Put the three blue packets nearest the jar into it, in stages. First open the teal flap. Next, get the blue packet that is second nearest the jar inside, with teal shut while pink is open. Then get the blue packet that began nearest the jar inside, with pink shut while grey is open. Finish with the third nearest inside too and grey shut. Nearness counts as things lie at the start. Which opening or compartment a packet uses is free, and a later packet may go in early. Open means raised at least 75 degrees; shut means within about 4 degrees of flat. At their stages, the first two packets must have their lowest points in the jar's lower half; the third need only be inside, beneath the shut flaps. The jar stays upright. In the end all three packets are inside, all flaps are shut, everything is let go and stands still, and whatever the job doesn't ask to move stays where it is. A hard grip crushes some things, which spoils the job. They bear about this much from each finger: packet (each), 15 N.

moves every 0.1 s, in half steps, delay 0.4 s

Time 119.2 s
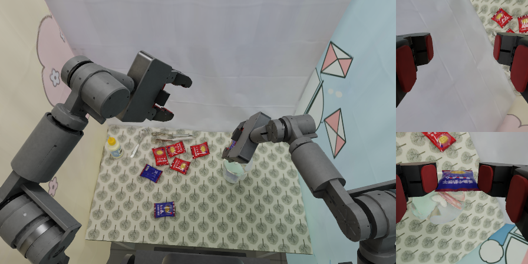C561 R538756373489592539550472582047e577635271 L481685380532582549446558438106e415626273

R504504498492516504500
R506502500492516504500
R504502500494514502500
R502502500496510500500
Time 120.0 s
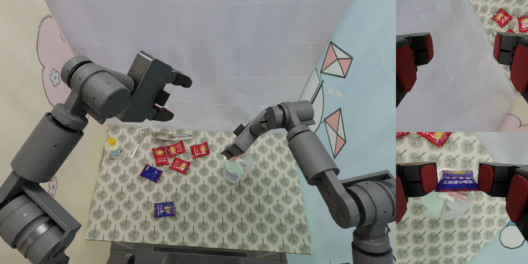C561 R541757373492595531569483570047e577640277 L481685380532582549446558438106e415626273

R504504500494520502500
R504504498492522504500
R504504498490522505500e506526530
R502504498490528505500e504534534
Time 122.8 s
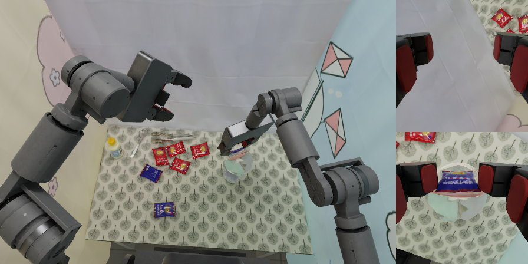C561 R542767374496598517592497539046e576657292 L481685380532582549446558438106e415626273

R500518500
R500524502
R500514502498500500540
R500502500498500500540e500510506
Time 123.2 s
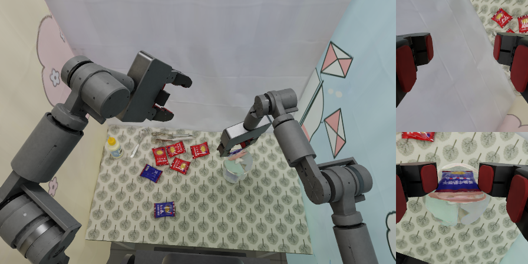C561 R542771374497599517592497540046e576660294 L481685380532582549446558438106e415626273

R498500500500500500525
R500498500500500500505
R500494502500500500511
R498490502502500500512
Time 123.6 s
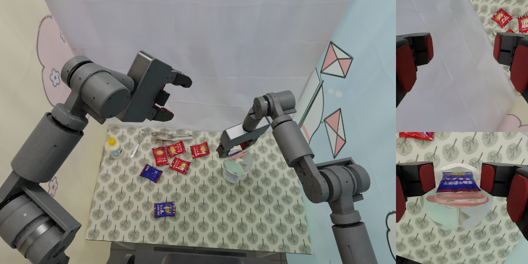C561 R542774375497599516592497539070e576662295 L481685380532582549446558438106e415626273

R498466502504500502506
R498446502504500502512
R498434506504500502506
R498438504504500502509
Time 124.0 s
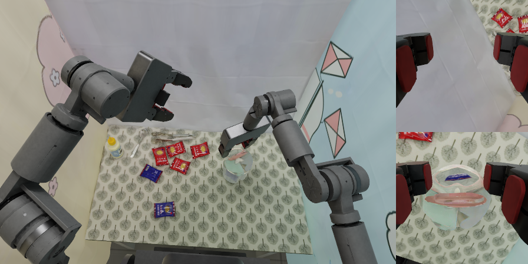C561 R542774375497599517592497539092e576662295 L481685380532582549446558438106e415626273

R498466502
R500490500
hold
hold
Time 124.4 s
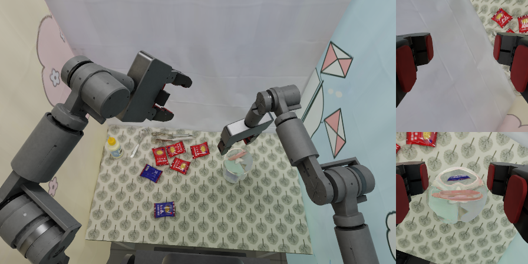C561 R541763375496598519592496539106e576658293 L481685380532582549446558438106e415626273

hold
hold
hold
hold
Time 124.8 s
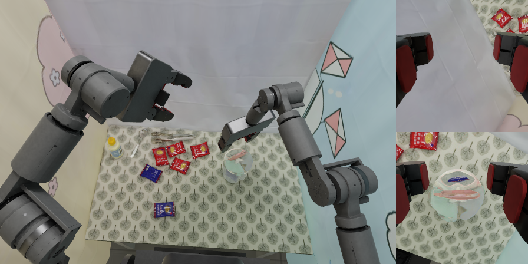C561 R541760376495598520592496539106e576656292 L481685380532582549446558438106e415626273

hold
hold
hold
hold
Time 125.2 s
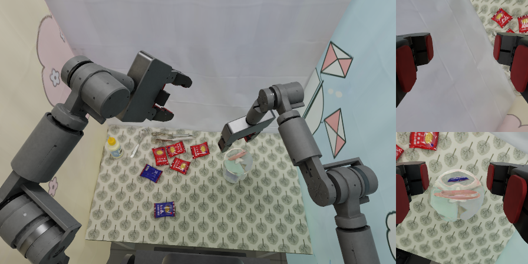C561 R541760376495598520592496539105e577655291 L481685380532582549446558438106e415626273

hold
R503502490500500500460
R509502479500500500460
R512502475500500500494
R511500477502500500488
R507500486500500500494
R507500486500500502460
R511504479500502500460
R512502475500502500496
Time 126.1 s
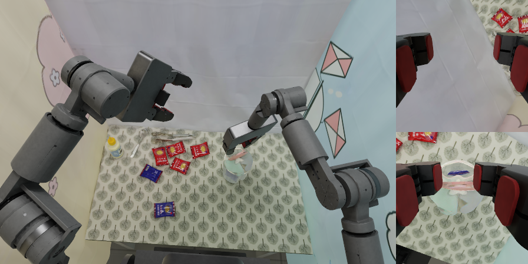C561 R543761371496598519592496540057e579650288 L481685380532582549446558438106e415626273

R511502477e523474483
R507500486e521482491
R509504485
R511508481
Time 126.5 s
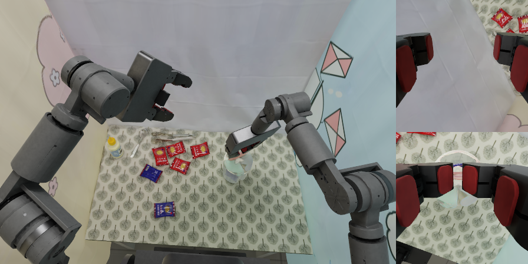C561 R545762366495598519592497539004e581645284 L481685380532582549446558438106e415626273

R513508477
R511508479
R511508479
R507506488
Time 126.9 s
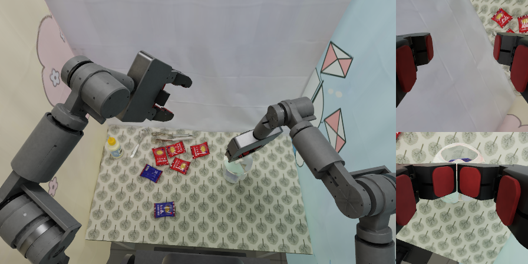C561 R546763362495598519592497539002e584640281 L481685380532582549446558438106e415626273

R507508490
R509514483
R509514483
R505518492
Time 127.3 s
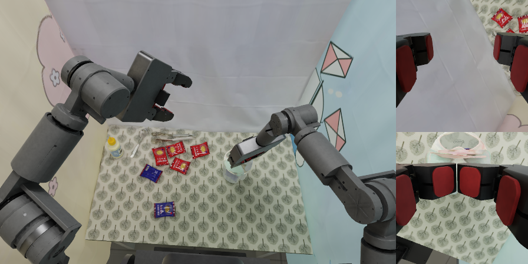C561 R549765357495598519592497539002e586637278 L481685380532582549446558438106e415626273

R502524498
R502528498
R502516498e510504507
R498514506e507508514
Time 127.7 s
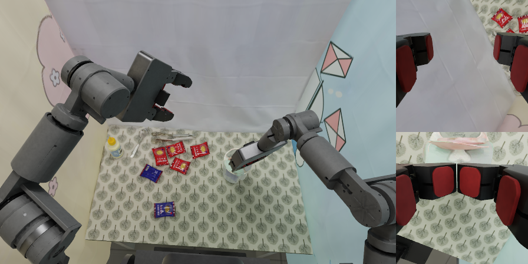C561 R550768354495598519592497539002e588636277 L481685380532582549446558438106e415626273

R495520514
R495520512
R491512517
R489506523
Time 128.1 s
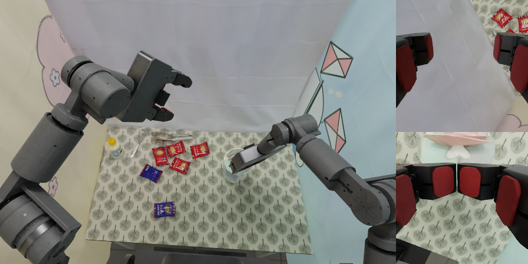C561 R550772354495598520592497539002e588636278 L481685380532582549446558438106e415626273

R489506523
R491506517
R491506519
R489508523
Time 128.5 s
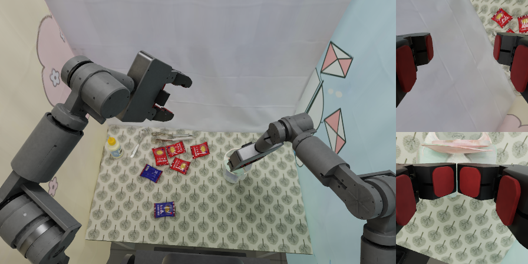C561 R549774358495598520592497539002e588639281 L481685380532582549446558438106e415626273

R487508523
R489506523
R492502525
R491502523
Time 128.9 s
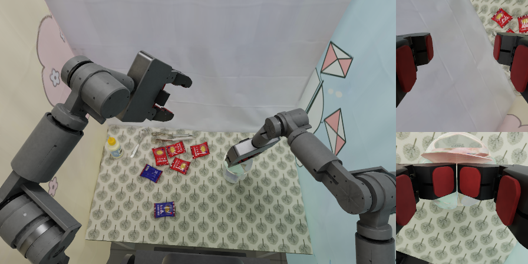C561 R547775363495598520592497539002e586643285 L481685380532582549446558438106e415626273

R491502521
R493500516e503520518
R495500516e505520518
R495502516
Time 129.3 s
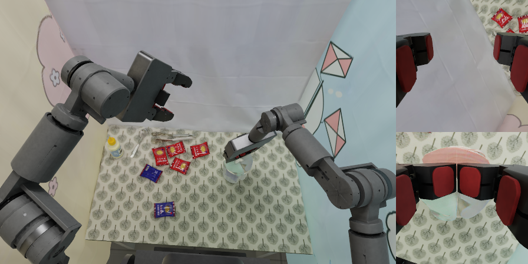C561 R545776369495598521592497538002e583648288 L481685380532582549446558438106e415626273

R497502516
R495502514
R495502512
R497502510
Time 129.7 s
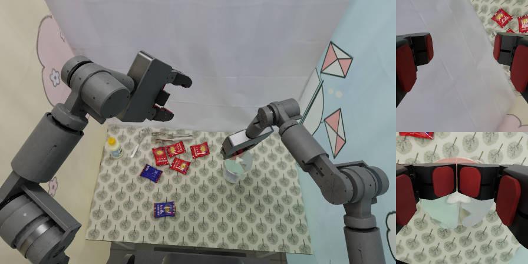C561 R543776373494598520592497539002e583652292 L481685380532582549446558438106e415626273

R497500508
R497500508
R497500508
R498504506
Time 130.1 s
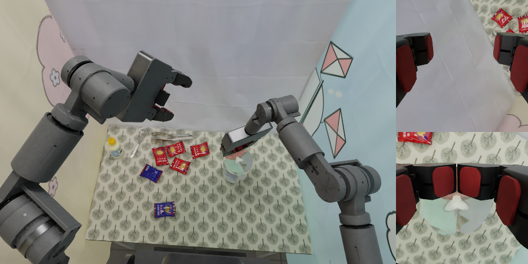C561 R542776376494598520592497538002e581656294 L481685380532582549446558438106e415626273

R498506504
R498506504
R498504504
R498504502
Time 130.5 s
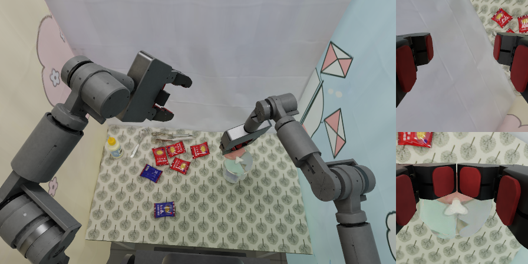C561 R541776378495598520592497538002e580659295 L481685380532582549446558438106e415626273

R498504502
R500504504
R500504504
R498504502
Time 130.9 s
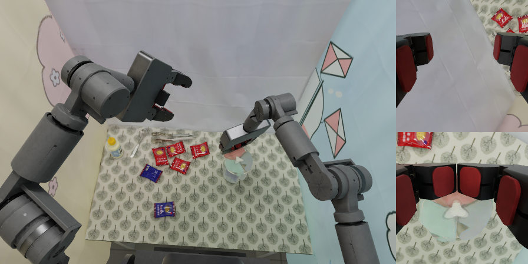C561 R541777379494598520592497538002e580661296 L481685380532582549446558438106e415626273

R498504500
R498504502
R500504504
R500504502
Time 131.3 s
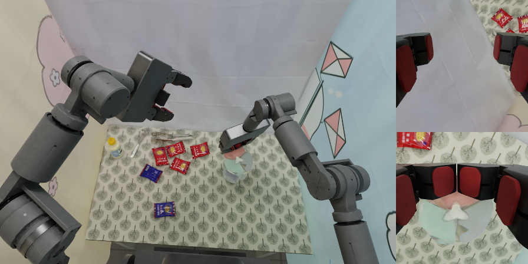C561 R541778379494598520592497538002e579662297 L481685380532582549446558438106e415626273

R500504502
R498504502
hold
Re510498503
